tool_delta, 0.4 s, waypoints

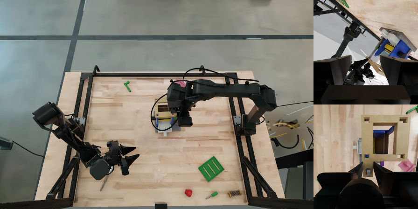R 111 852 347, -26 97 -2, -6 0 100, 24. L -95 906 166, 91 20 35, -40 58 71, 51. Camera 1027, 1 91 42, 100 -1 0

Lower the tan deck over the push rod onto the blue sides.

R497500508501500500476 L500500500500500500501
